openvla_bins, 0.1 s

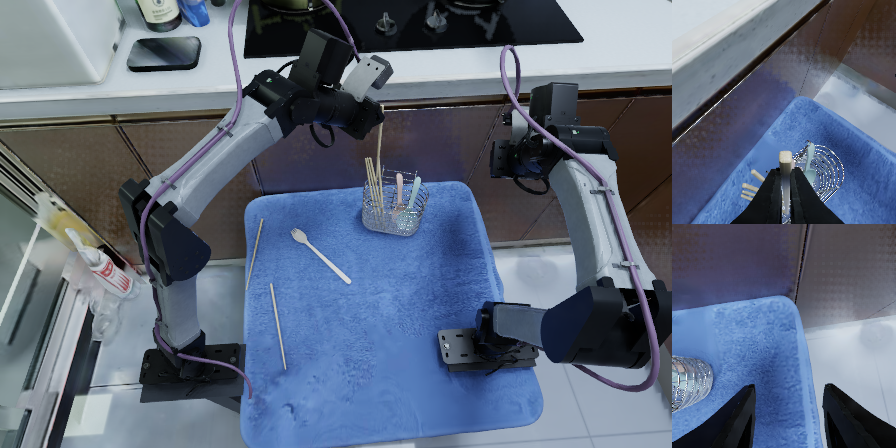R 337 -121 760, 6 -6 100, 100 6 -5, 35. L 77 -201 712, 68 -7 73, 63 57 -54, 4. Camera 840, -1 -53 -85

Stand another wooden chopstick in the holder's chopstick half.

128 128 128 128 128 128 100 129 134 136 128 128 128 0
